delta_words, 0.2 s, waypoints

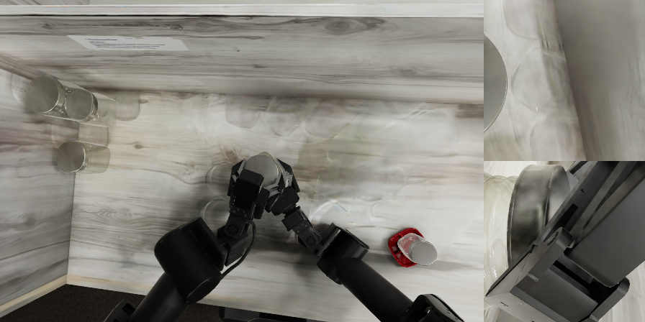R -61 787 -6, -58 7 81, 82 0 58, 87. L -56 720 -6, 23 70 67, 94 0 -33, 85. Camera 842, -14 99 2, 99 14 0

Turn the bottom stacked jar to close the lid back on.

R tipaway 0 close 41 L down 6 near 1 tipaway 0 close 41
